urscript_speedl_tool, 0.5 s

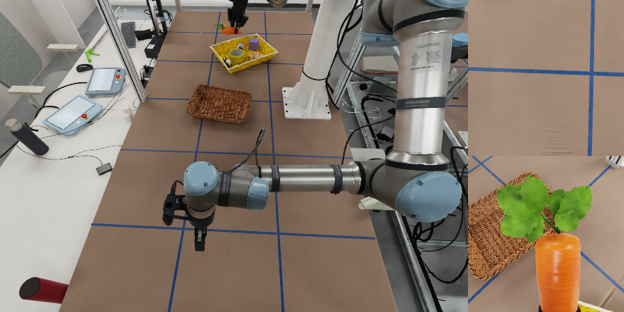R -7 660 1297, -25 94 -23, -67 0 74, 30. L -110 764 241, -10 99 -8, 0 8 100, 88. Camera 1003, -1 82 58, 100 1 0

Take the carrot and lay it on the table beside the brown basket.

speedl(in_tool([0.001, 0.001, 0.000, 0.00, 0.00, 0.00]), a=5) # right
rq_move(254) # right
speedl(in_tool([0.054, 0.059, -0.006, -0.03, -0.01, -0.05]), a=5) # left
rq_move(0) # left
